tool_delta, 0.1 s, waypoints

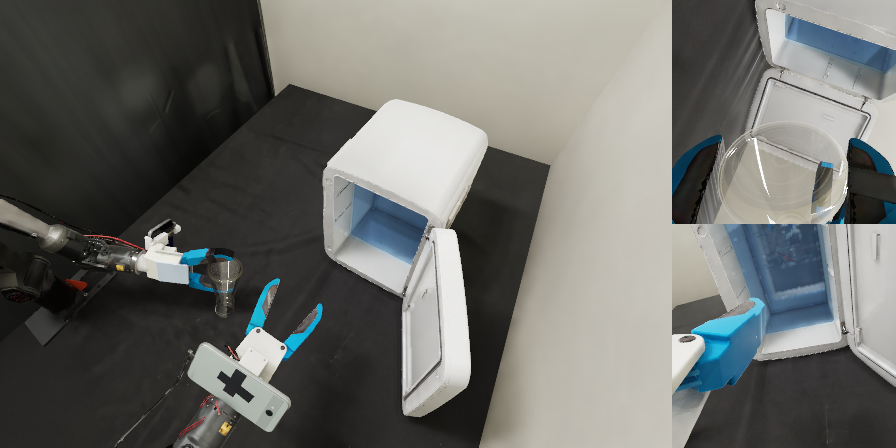R -78 610 263, 51 10 86, 81 27 -51, 78. L -244 715 369, 98 19 -7, 21 -93 32, 86. Camera 874, 0 82 58, 100 0 0

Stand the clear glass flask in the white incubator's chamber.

R496488492500500500499 L501498498501498435460
